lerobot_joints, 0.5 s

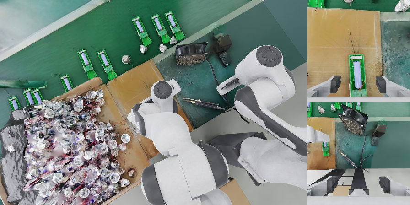R joints -1 -38 -1 -159 0 120 45, 325 -205 296, -3 0 -100, -1 -100 0, 78. L joints -5 20 -8 -143 15 167 18, 463 67 66, 8 -1 -100, 0 -100 1, 67. Camera 295 186 1248, 13 -7 -99, -51 -86 -1
{"right_j1.pos": -0.7, "right_j2.pos": -37.6, "right_j3.pos": -0.5, "right_j4.pos": -159.2, "right_j5.pos": 0.1, "right_j6.pos": 120.1, "right_j7.pos": 44.6, "right_grip.pos": 100, "left_j1.pos": -5.0, "left_j2.pos": 19.9, "left_j3.pos": -8.5, "left_j4.pos": -142.8, "left_j5.pos": 14.5, "left_j6.pos": 166.9, "left_j7.pos": 18.1, "left_grip.pos": 85}

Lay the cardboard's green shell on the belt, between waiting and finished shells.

{"right_j1.pos": -0.7, "right_j2.pos": -37.6, "right_j3.pos": -0.5, "right_j4.pos": -159.2, "right_j5.pos": 0.1, "right_j6.pos": 120.1, "right_j7.pos": 44.6, "right_grip.pos": 100, "left_j1.pos": -11.3, "left_j2.pos": 17.1, "left_j3.pos": -3.1, "left_j4.pos": -149.0, "left_j5.pos": 17.1, "left_j6.pos": 171.1, "left_j7.pos": 10.2, "left_grip.pos": 85}
